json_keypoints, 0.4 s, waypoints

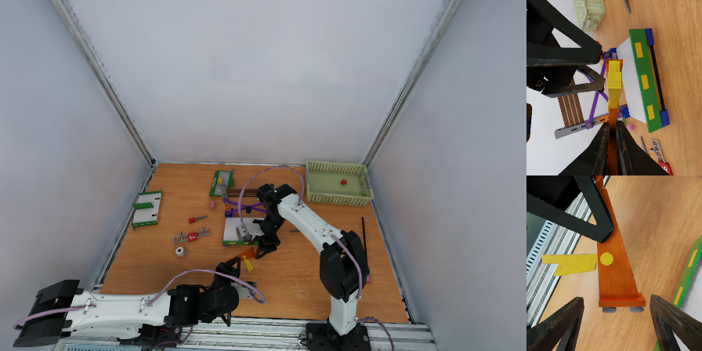R 224 -28 159, -42 45 -79, 88 42 -23, 57. L 183 29 164, 85 -32 -41, -35 22 -91, 7. Camera -51 -64 895, 63 2 -77, 3 -100 0
{"right": {"points": [274.4, -81.7, 253.4, 190.2, -44.0, 167.6, 258.2, -11.8, 149.8]}, "left": {"points": [80.7, 67.0, 213.7, 178.4, 31.6, 152.3, 187.9, 25.6, 176.6]}}

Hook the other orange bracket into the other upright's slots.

{"right": {"points": [288.2, -93.7, 273.3, 203.1, -56.7, 187.8, 271.7, -23.1, 170.0]}, "left": {"points": [80.6, 68.9, 212.2, 179.6, 32.6, 154.0, 186.6, 28.0, 172.2]}}
